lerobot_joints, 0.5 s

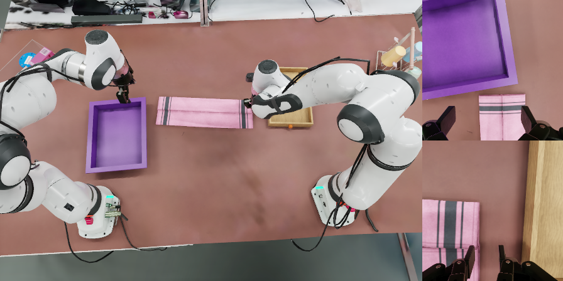R joints 40 17 -4 -134 0 150 38, 411 -220 52, 2 -3 -100, -1 -100 3, 36. L joints -41 -9 16 -139 1 129 -107, 429 341 231, -1 0 -100, 99 -14 -1, 85. Camera -152 11 1258, 32 0 -95, -5 -100 -1
{"right_j1.pos": 40.4, "right_j2.pos": 17.4, "right_j3.pos": -4.1, "right_j4.pos": -134.0, "right_j5.pos": -0.3, "right_j6.pos": 149.9, "right_j7.pos": 38.2, "right_grip.pos": 42, "left_j1.pos": -41.0, "left_j2.pos": -9.4, "left_j3.pos": 15.9, "left_j4.pos": -138.8, "left_j5.pos": 1.4, "left_j6.pos": 129.4, "left_j7.pos": -106.8, "left_grip.pos": 100}

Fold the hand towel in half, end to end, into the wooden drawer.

{"right_j1.pos": 38.8, "right_j2.pos": 20.8, "right_j3.pos": -2.3, "right_j4.pos": -131.7, "right_j5.pos": 3.3, "right_j6.pos": 151.2, "right_j7.pos": 36.6, "right_grip.pos": 42, "left_j1.pos": -40.9, "left_j2.pos": -10.1, "left_j3.pos": 15.9, "left_j4.pos": -139.3, "left_j5.pos": 1.8, "left_j6.pos": 129.5, "left_j7.pos": -106.8, "left_grip.pos": 100}
